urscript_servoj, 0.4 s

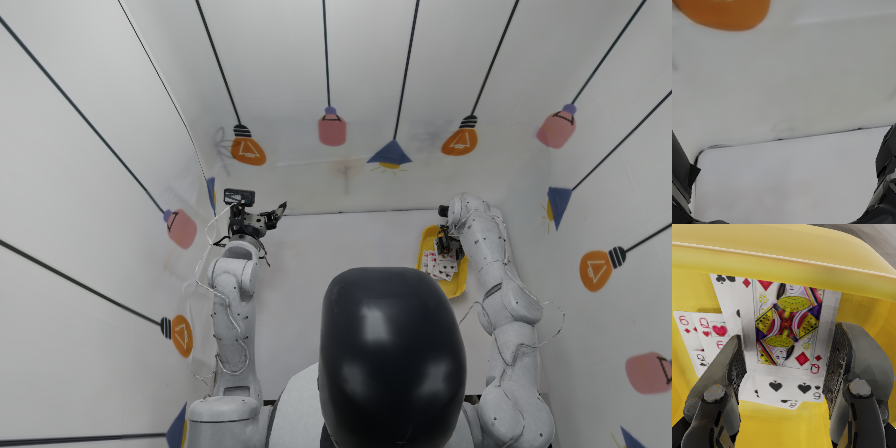R joints -21 -66 31 -33 -27 14 80, 519 -318 28, -6 3 -100, -13 -99 -2, 52. L joints 72 -83 -93 -118 76 -5 -53, 556 246 339, 95 -14 -26, -14 -99 2, 120. Camera 15 35 1258, 45 1 -89, -2 -100 -2
servoj([-0.3713, -1.1510, 0.5367, -0.5801, -0.4666, 0.2383, 1.3955]) # right
rq_move(145) # right
servoj([1.2553, -1.4509, -1.6261, -2.0649, 1.3184, -0.0818, -0.9337]) # left
rq_move(0) # left

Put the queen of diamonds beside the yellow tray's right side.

servoj([-0.3708, -1.1443, 0.5365, -0.5997, -0.4667, 0.2497, 1.4049]) # right
rq_move(156) # right
